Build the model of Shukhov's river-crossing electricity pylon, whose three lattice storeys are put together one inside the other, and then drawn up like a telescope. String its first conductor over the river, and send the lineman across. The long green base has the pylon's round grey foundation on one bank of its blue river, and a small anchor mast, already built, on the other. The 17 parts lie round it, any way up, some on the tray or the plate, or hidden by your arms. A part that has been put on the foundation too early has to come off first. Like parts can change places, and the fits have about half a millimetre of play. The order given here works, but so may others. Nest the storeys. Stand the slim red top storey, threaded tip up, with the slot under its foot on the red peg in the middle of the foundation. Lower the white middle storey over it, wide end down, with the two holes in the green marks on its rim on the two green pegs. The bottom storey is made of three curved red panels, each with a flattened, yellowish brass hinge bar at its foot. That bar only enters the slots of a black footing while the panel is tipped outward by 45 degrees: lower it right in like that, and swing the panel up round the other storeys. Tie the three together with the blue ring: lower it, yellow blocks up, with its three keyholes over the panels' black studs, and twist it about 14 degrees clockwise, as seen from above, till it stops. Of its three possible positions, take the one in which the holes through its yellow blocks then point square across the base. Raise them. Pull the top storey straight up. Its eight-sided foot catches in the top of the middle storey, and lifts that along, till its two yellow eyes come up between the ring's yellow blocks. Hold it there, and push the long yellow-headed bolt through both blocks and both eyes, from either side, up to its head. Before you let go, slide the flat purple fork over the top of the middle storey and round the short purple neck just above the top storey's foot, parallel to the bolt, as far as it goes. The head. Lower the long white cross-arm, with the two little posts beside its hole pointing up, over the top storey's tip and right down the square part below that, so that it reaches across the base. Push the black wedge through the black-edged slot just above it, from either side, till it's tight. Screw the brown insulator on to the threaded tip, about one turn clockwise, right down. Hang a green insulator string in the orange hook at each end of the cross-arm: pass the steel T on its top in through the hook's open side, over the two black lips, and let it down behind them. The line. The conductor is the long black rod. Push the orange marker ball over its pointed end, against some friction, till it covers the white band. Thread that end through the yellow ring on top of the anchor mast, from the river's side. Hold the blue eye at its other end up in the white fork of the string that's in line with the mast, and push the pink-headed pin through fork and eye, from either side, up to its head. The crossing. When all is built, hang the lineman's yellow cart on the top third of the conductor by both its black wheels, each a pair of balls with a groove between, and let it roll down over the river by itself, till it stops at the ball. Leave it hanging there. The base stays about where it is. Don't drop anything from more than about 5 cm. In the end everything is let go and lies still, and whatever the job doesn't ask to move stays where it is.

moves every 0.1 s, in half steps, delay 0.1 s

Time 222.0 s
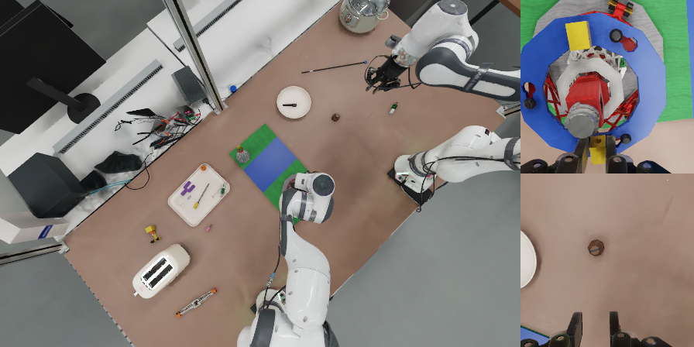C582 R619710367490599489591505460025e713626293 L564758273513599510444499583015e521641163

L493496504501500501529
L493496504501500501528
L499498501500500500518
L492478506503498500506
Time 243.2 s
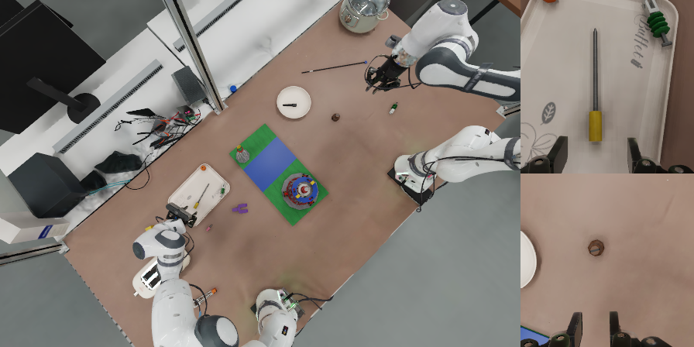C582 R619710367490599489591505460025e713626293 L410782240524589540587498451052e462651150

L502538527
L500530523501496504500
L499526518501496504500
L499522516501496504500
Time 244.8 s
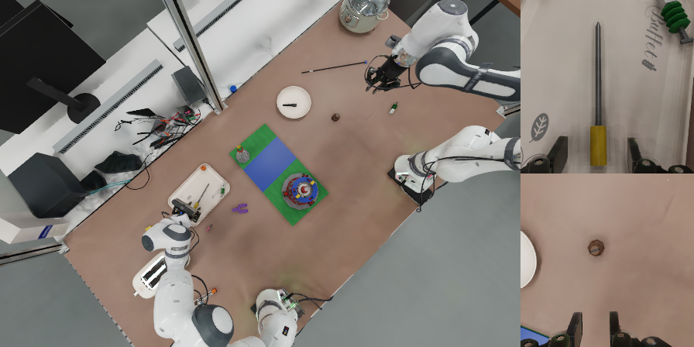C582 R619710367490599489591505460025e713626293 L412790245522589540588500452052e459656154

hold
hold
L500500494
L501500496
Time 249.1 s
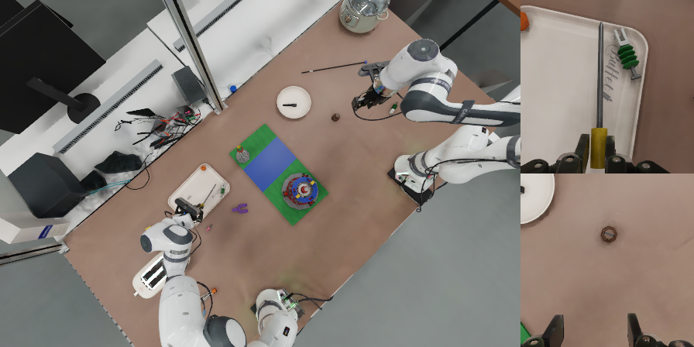C582 R609716346503600504595496530056e713627292 L429775244534587535584487448014e469646150

R452530417514392483500 L665464462471516472490
R451530419512392481500 L663462458471516472490
R446532420514394480500 L661462455470516474490
R441536420512394479500 L658462455470516474490
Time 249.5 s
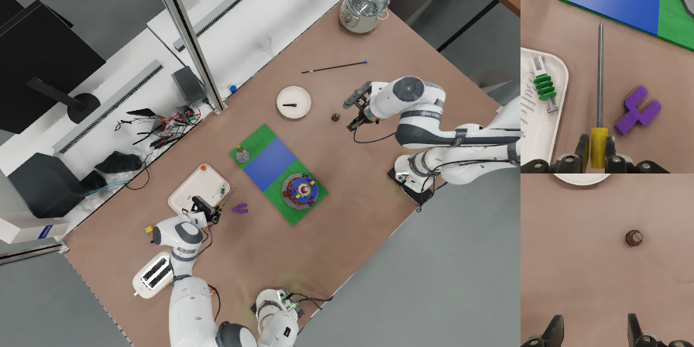C582 R603719332506599516566484574056e712626291 L455770240551583522576469443014e476641149

R438538417512394476500 L656460457470516474490
R437540419511392474500 L658460458470516474490
R435540418511392474500 L656458459470516474490
R432538418509394473500 L656458462471514472490
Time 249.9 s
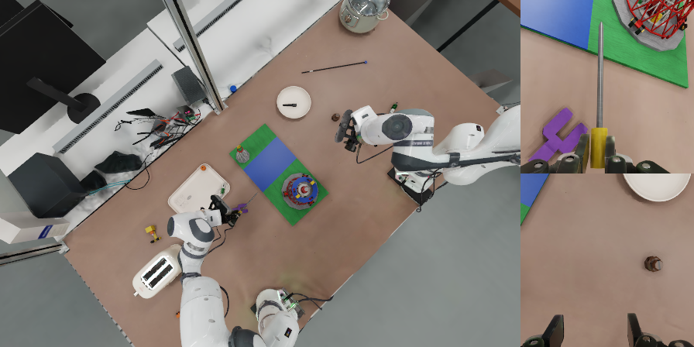C582 R596723318505596527517472594056e709626291 L479765234564577506565451442014e481638149

R432534418511394472500 L657456468474514472490
R431532416512394470500 L642458471476512473490
R428532413512394470500 L630460473477510478490
R425532411511396469500 L602466479479508482490
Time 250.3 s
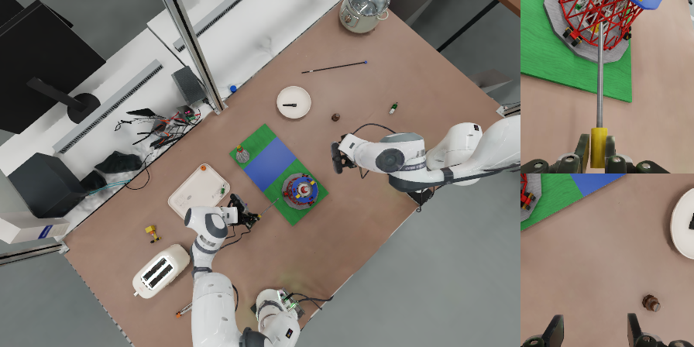C582 R589727306499593537464466587056e704626291 L502760230574567493552436443014e485637150

R425534411511396469500 L580470483483506486490
R422534411512396467500 L547476489487504490490
R422534411514396469500 L523482494491500494490
R424536409515396467500 L507486498493500499490
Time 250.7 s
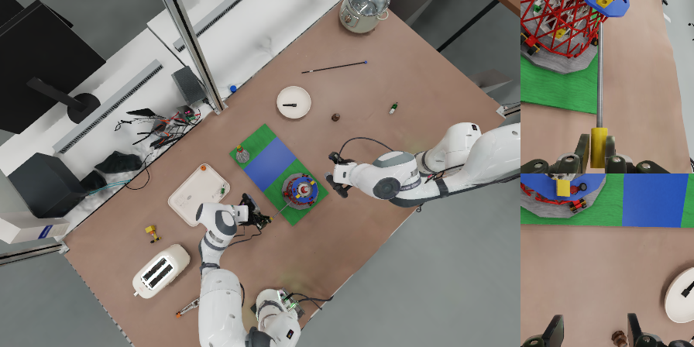C582 R582730292491590542422467553056e697627291 L512758228577562488547431445014e487637151

R425536408515398467500 L501488499493498499490
R425538405518398467500 L500488500494498500490
R425538405518398467500 L500488500494498500490
R426538404519398469500 L500488500
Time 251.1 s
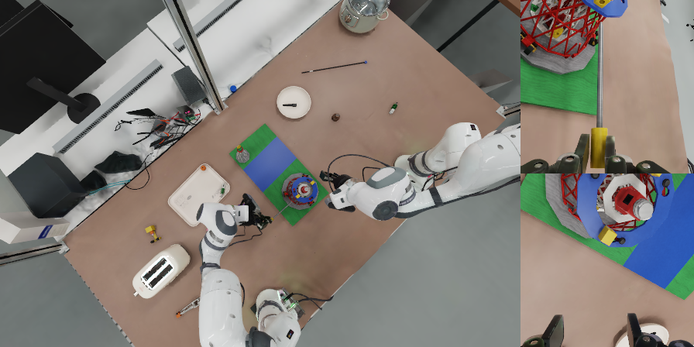C582 R574734279480588544403476503056e690628290 L512758227578562487547430446014e487637151

R426540404519398469500 L499488501
R431538411519406471500 L497492503
R434536416518414473500 L499494504
R442532433514430477500 L499498504
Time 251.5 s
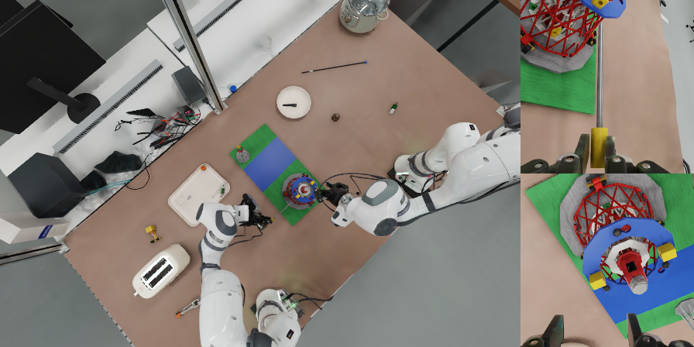C582 R567738266470586542411491455056e684630289 L513757227578562487547429447014e487637150

R448528444511442480500
R458522465505464486500
R470518479504478490500
R476514488501488493500
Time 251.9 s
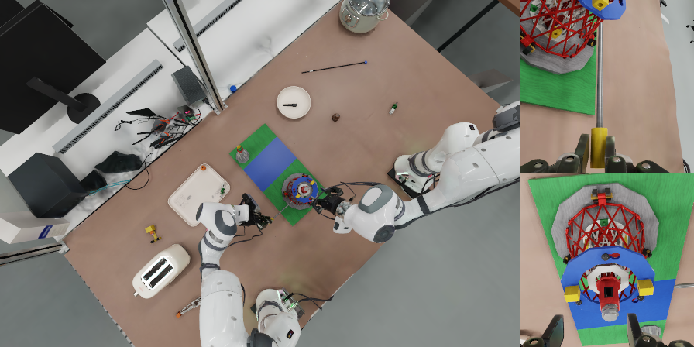C582 R563740260466586539423498437056e680631289 L512756227577562487547430447014e488637150

R479512490500492494500
R480512492498494493500
R480512492500496494500
R482512493499498496500
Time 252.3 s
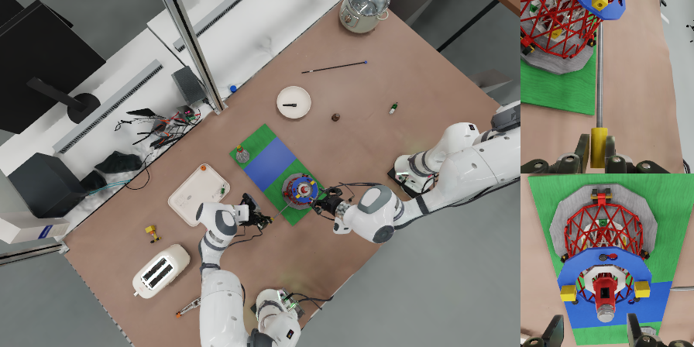C582 R562740260466586538424499435056e678631289 L513756227577562487547430447014e488637150

R487512496
R492508500
R499502504
R502496507
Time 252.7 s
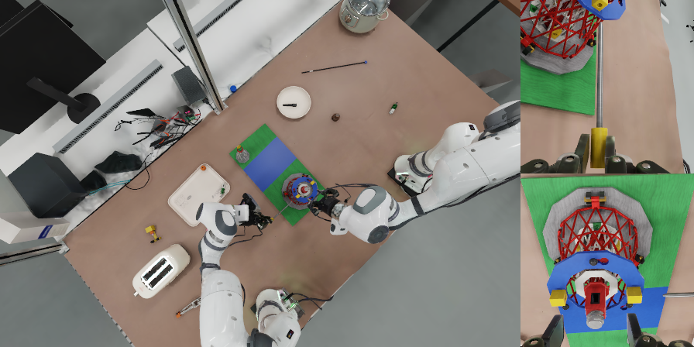C582 R560742258467587537425499434056e676632289 L513756227577562487547430447014e488637150

R504494507
R506494506
R506494503
R506494503
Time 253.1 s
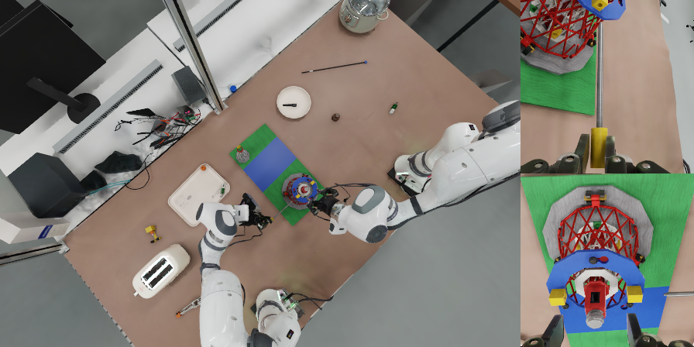C582 R560742259467587537425500434056e675633289 L513756228578562487547430447014e487637150

R506494503
R506494503
R504494504
R506496503
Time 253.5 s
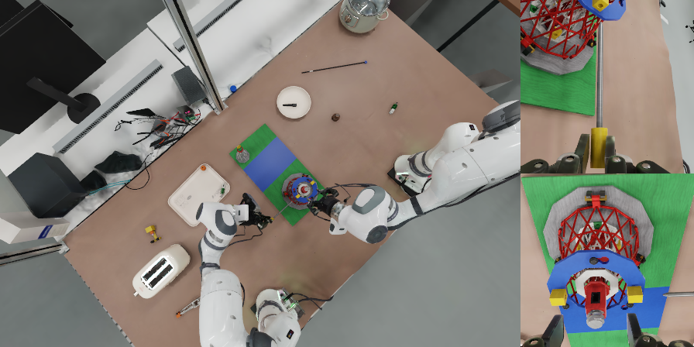C582 R560742259467587538425500434056e675632289 L513757228578561487547429447014e487637150

R506498503
R506500503
R506502503
R506504503
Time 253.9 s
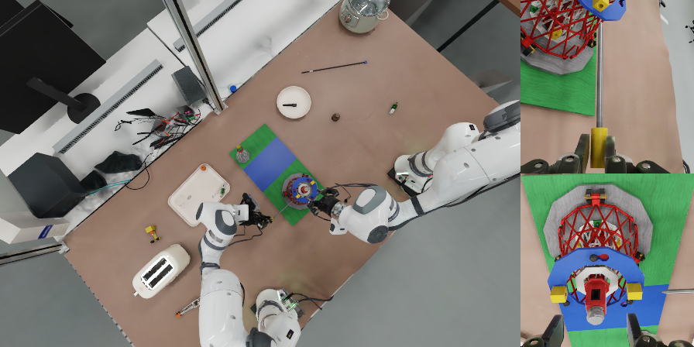C582 R560741259467586538424500434056e676632289 L513757228578561487547429447014e487637150

R504504501
R504502501
hold
hold
hold
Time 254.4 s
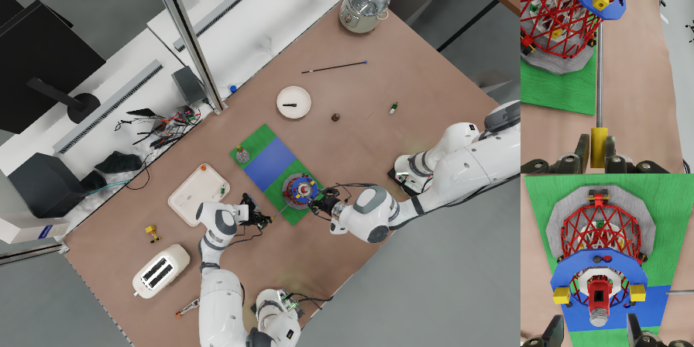C582 R560741259467586538425500434056e676632289 L512757228578562487547429447014e487637150

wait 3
R493518504
R487534513
R481550520
R475562523
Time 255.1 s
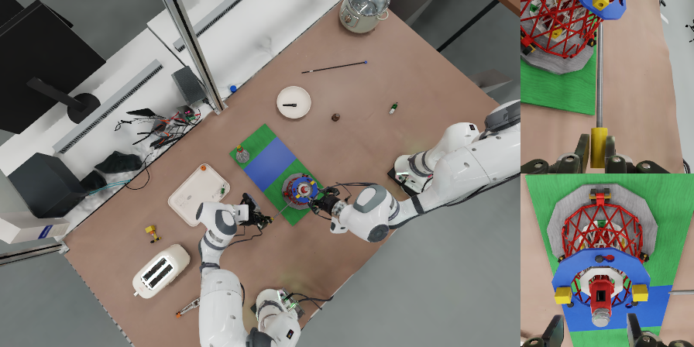C582 R561743261467586538425500434056e676632289 L512757228578562487547429447014e487637150

R476556516
R476554510
R475550506
R476544505
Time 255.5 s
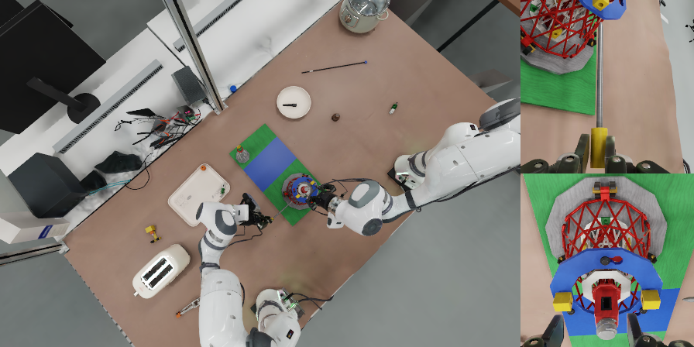C582 R559749264467586538425501434056e673633290 L512757228578562487547429447014e487637150

R477538503
R479534502499502499481
R479530502499502499481
R477528500499500501482
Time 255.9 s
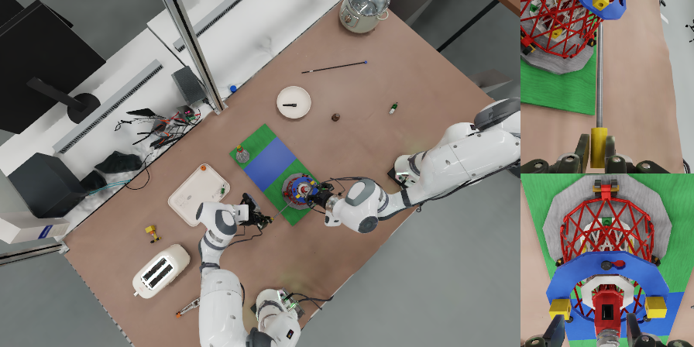C582 R559752266468587538425501434039e671634290 L512757228578562487547429447014e487637150

R476526499
R476528499
R477532500
R477532500
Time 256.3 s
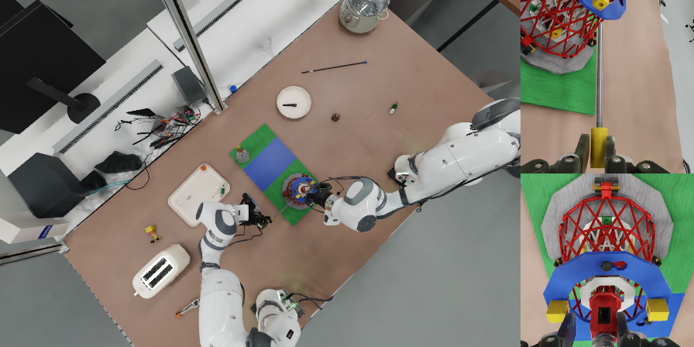C582 R558753266467586538426501433037e670635291 L512757228578562487547429447014e487637150

R479528499
R480524497
R479520496
R480518495
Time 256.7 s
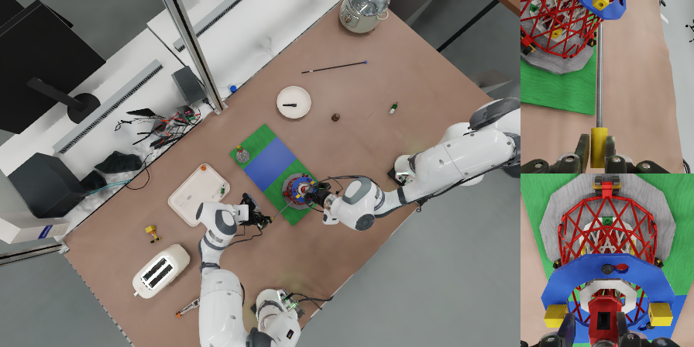C582 R557755267467586538425501433037e668635291 L512757228578562487547429447014e487637150

R480516495
R483510495
R489506495
R494500494
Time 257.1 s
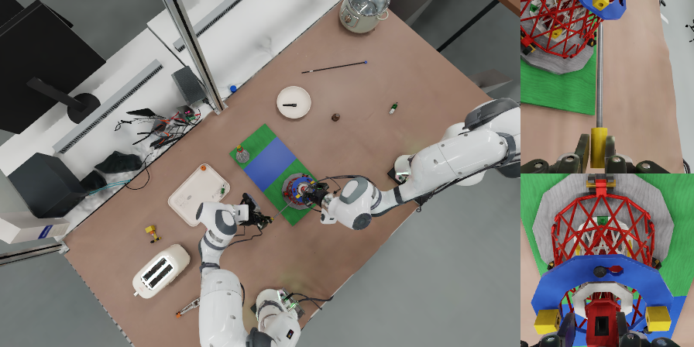C582 R555757267467587537425500434037e666637291 L512757228578562487547429447014e487637150

R499496496
R503494497
R504494501
R504496504
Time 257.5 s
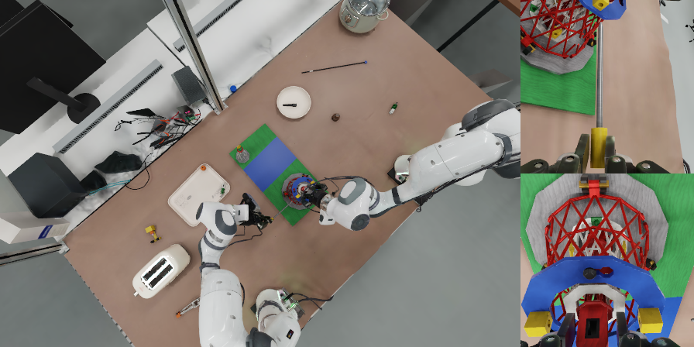C582 R554757266467587537425500434037e665637291 L512757228578562487547429447014e487637150

R506496506
R506496506
R506496506
R504496504
R504496504
R506496503
R504496501
R504496501
R504496501
R504496501
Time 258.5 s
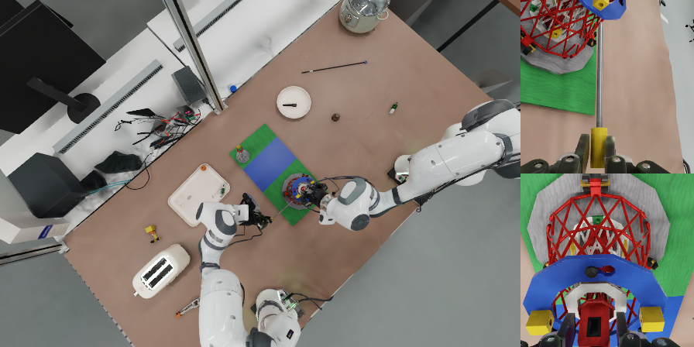C582 R554757266467586538425500434037e665637291 L512757228578562487547429447014e487637150

R506498500
R506500500
R506502500
R506502500
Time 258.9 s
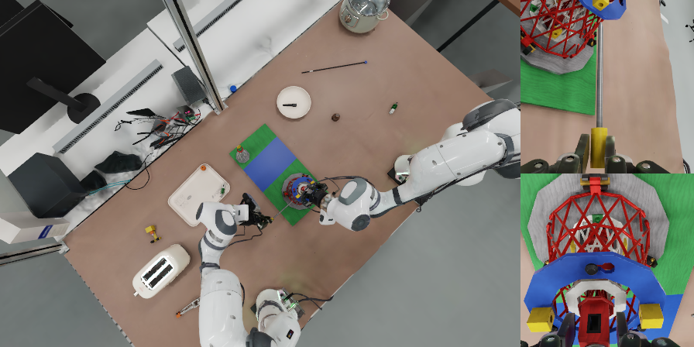C582 R555757266467586538425500434037e666637291 L512757228578562487547429447014e487637150

hold
hold
R500500500499500499463
R499500499499500499463
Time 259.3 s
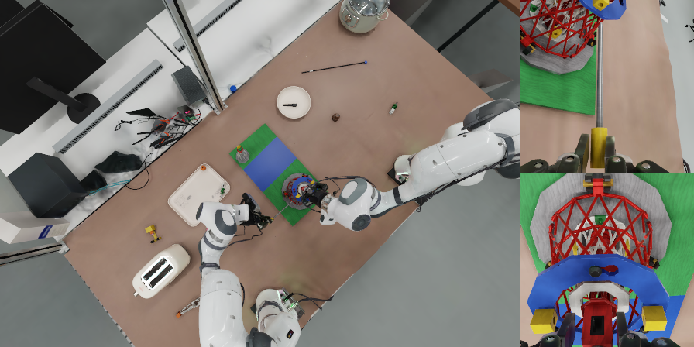C582 R555757266467586538425500434035e666637291 L512757228578562487547429447014e487637150

R499502499499500499465
R499502499499500499475
R499502499499500499475
R499502499499500499475
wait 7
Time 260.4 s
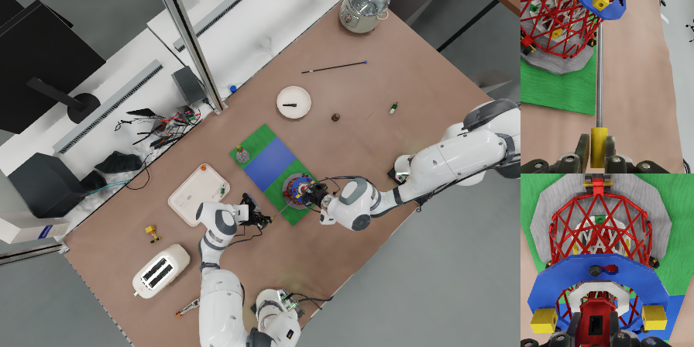C582 R555757267467586538425500434025e666637291 L512757228578562487547429447014e487637150

hold
hold
hold
R500496497
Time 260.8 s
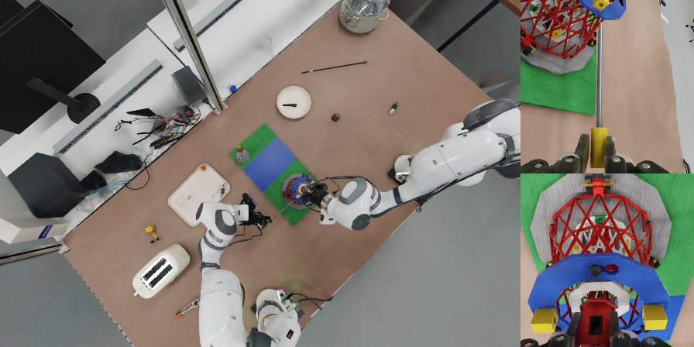C582 R555757267467587538425500434025e666637291 L512757228578562487547429447014e487637150

R500490500
R500484500
R500478500
R500470500
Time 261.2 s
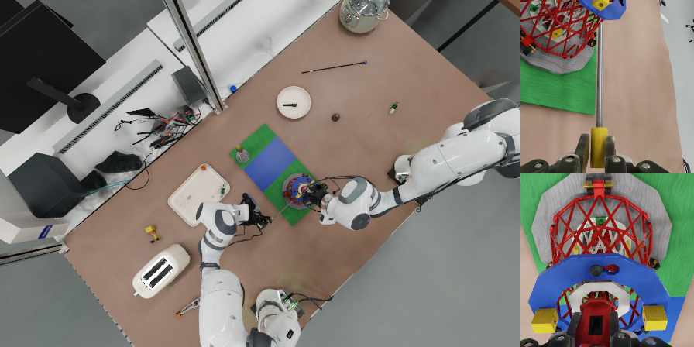C582 R555757267468587537425501434025e666637291 L512757228578562487547429447014e487637150

R500464500
R500456500
R500448503
R500444506
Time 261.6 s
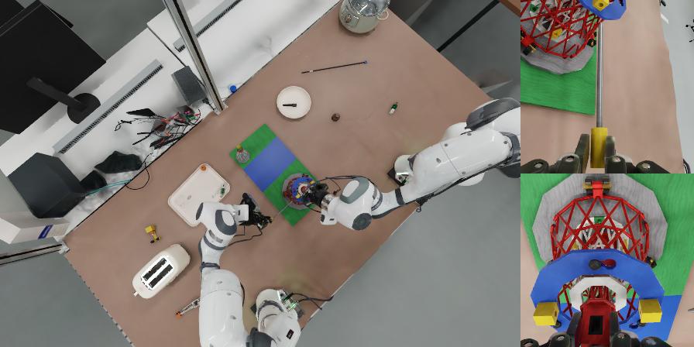C582 R555753266468588536425500434025e668636291 L512757228578562487547429447014e487637150

R500442508504502504490
R500442508506502503490
R500442508
R500444508
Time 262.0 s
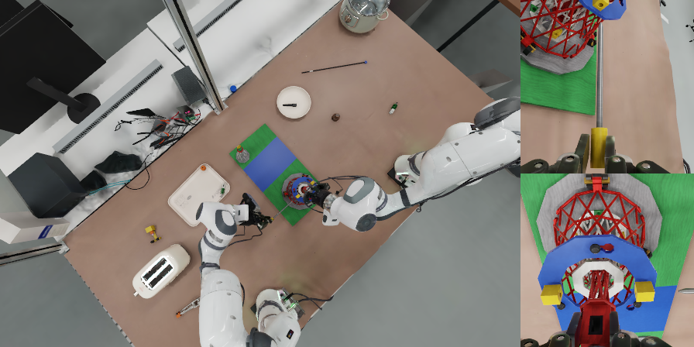C582 R555747266468587536425500434025e671634291 L512757228578562487547429447014e487637150

R499442507
R499444507
R499442507
R499446507
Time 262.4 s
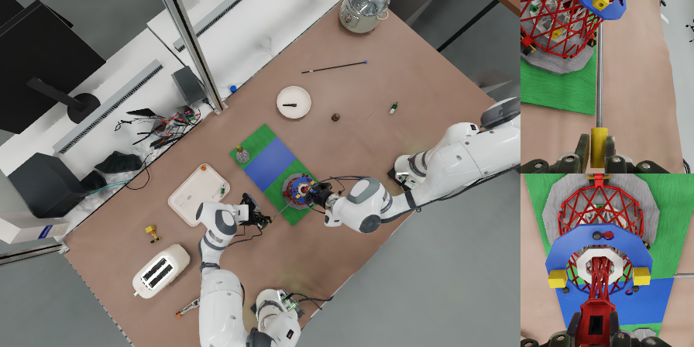C582 R555741266468587537425500434025e674633291 L512757228578562487547429447014e487637150

R499450507
R497454506
R499456504
R499458504
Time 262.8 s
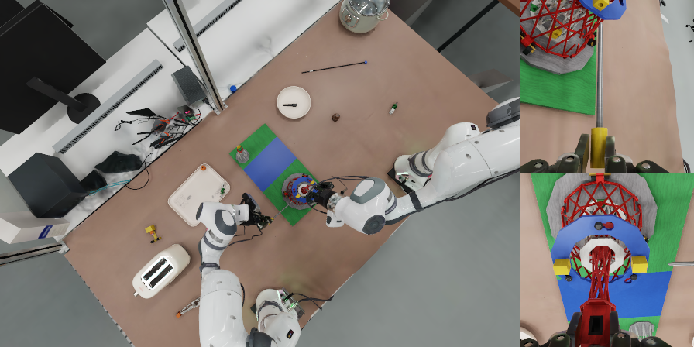C582 R555735266468587537425500434025e677632290 L512757228578562487547429447014e487637150

R497458506
R499458507
R499458507
R499458507
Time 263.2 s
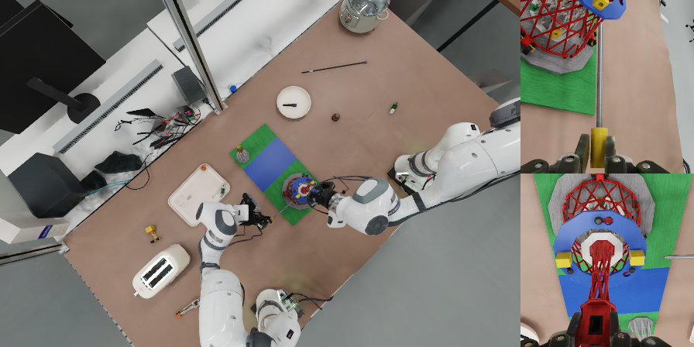C582 R555732266468587537425500434025e678631290 L512757228578562487547429447014e487637150

R499458507
R499456507
R499454507
R497444506
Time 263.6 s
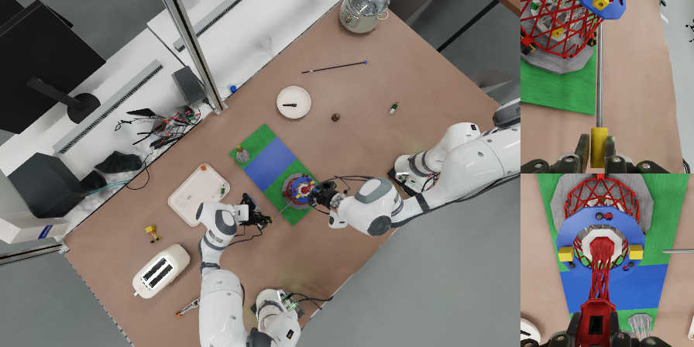C582 R555728266468587537425500434025e680631290 L512757228578562487547429447014e487637150

R497436506
R499430507503504503490
R497428509
R499428510
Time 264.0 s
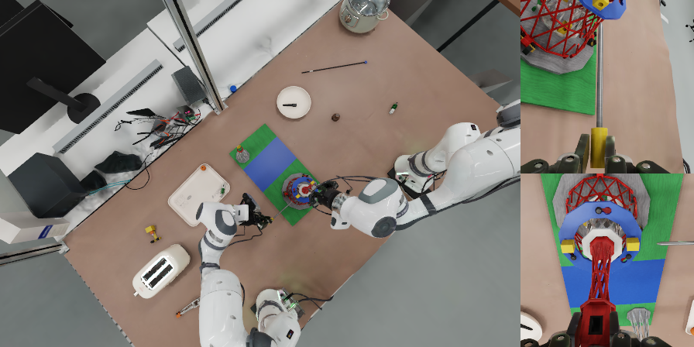C582 R555721265468587537425500434025e682630290 L512757228578562487547429447014e487637150

R499428510
R499430510
R499432510503504503490
R497448509
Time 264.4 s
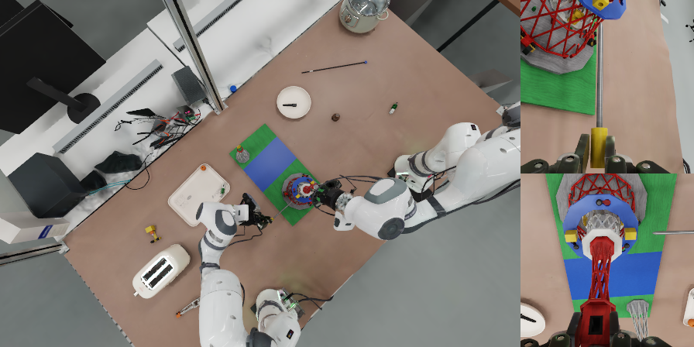C582 R555713265468587537425500434025e684629289 L512757228578562487547429447014e487637150

R497462509
R497476509
R499482510
R499484510
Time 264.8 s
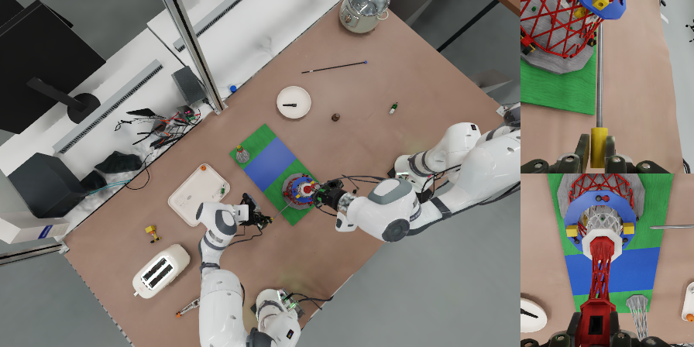C582 R555711265468587538424500435025e685629289 L512757228578562487547429447014e487637150

R497484509
R499486507
R499490504
R500496503
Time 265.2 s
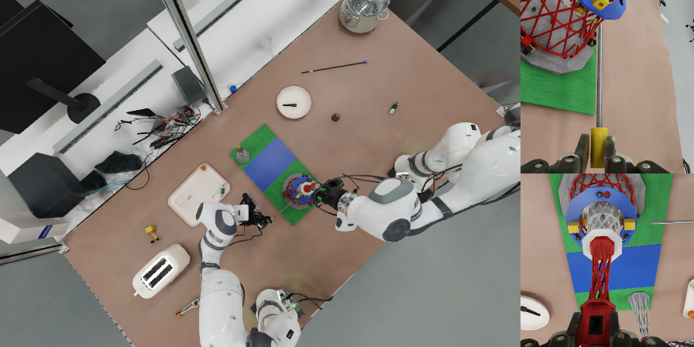C582 R555709266468587538424500435025e685629289 L512757228578562487547429447014e487637150

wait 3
R503502500
R504500499500496500490
R507498498
R507496498
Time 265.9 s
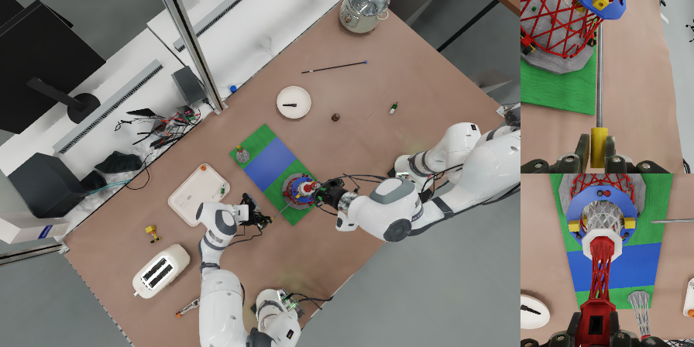C582 R555708266467586538424500435025e686629289 L512757228578562487547429447014e487637150

R507496498
R507496498
R507496498
R507496498
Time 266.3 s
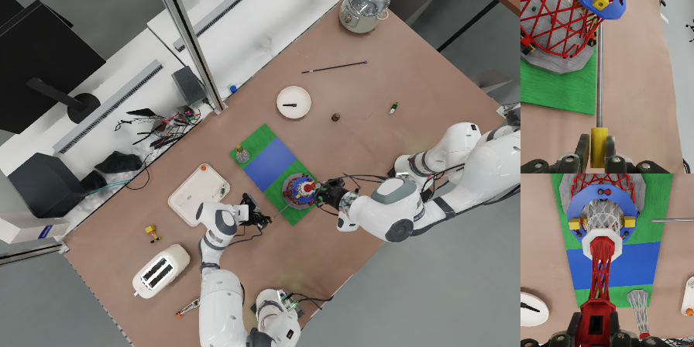C582 R555707266467586538425500434025e686629289 L512757228578562487547429447014e487637150

R507494498
R507494498
R507492498
R507492498
